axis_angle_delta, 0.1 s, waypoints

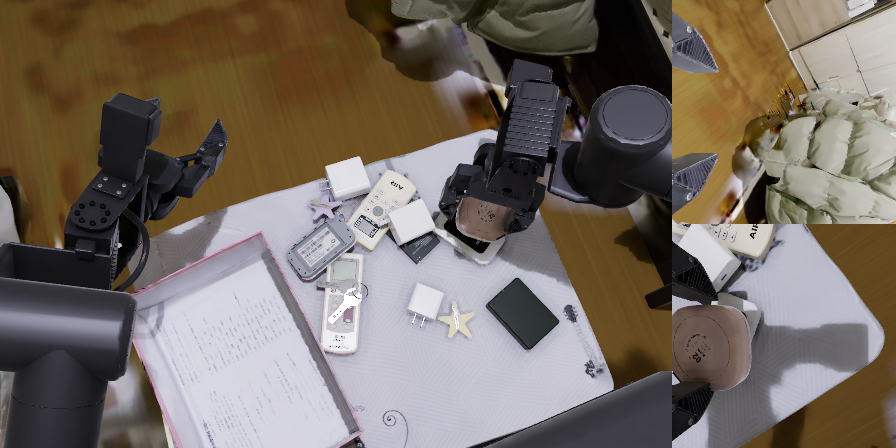R 361 -217 62, -6 4 -100, -54 -84 0, 71. L 553 125 197, 74 -43 -52, -57 -81 -13, 74. Camera 159 55 905, 29 -9 -95, -29 -96 0

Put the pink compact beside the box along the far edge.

right position: 4.0 -1.7 -0.1; rotation: 0.61 0.52 0.60 0.3; gripper: 5.3
left position: -0.9 -2.0 -1.9; rotation: 0.49 0.38 -0.78 7.8; gripper: 6.7
